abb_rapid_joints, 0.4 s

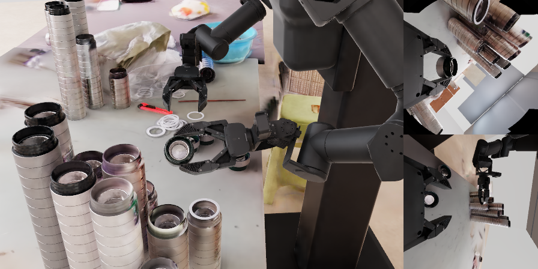R joints 17 -51 22 -101 -21 -18 51, 266 -102 135, 9 94 -33, 100 -9 0, 83. L joints 33 28 -45 -104 34 -60 31, 274 177 179, 99 14 -9, 16 -73 67, 68. Camera 255 939 695, -4 -85 -53, -100 4 1
T_ROB_R: MoveAbsJ [17.1,-51.5,22.0,-101.5,-21.5,-18.1,51.0], vmax, fine, tool0;
T_ROB_R: g_MoveTo 83.3;
T_ROB_L: MoveAbsJ [33.2,27.6,-45.4,-103.5,33.9,-59.7,30.8], vmax, fine, tool0;
T_ROB_L: g_MoveTo 68.1;

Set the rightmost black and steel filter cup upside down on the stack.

T_ROB_R: MoveAbsJ [26.6,-65.7,15.3,-111.2,-20.8,-9.5,43.8], vmax, fine, tool0;
T_ROB_R: g_MoveTo 82.6;
T_ROB_L: MoveAbsJ [39.3,25.9,-35.3,-105.3,15.3,-50.5,45.2], vmax, fine, tool0;
T_ROB_L: g_MoveTo 61.3;
